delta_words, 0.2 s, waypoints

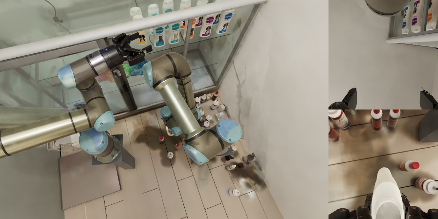R 53 1288 428, 12 99 -2, 9 -3 -100, 40. L -71 474 502, 83 0 56, -56 9 82, 87. Camera 1642, 0 91 41, 100 0 0

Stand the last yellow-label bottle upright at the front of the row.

R right 3 up 21 near 6 cw 2 tipright 1 close 40 L right 0 open 1
